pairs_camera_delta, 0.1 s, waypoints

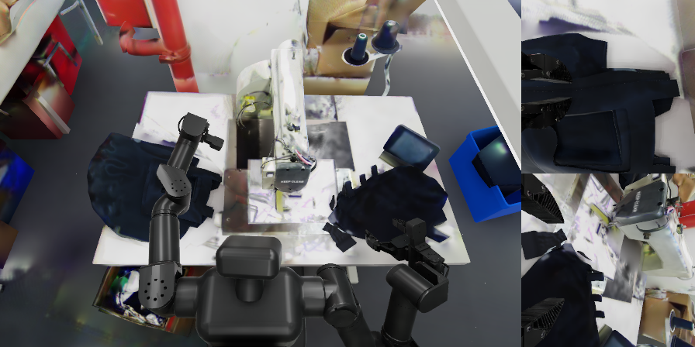R 417 185 1080, -30 -36 88, 93 -31 19, 105. L -341 -57 1359, -37 57 73, -13 75 -65, 23. Camera 1260, 0 -51 -86

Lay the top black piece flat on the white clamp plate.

L: position x=-5 y=+9 z=+9 rotation rx=-0.9 ry=-0.3 rz=-0.3 grip=-1
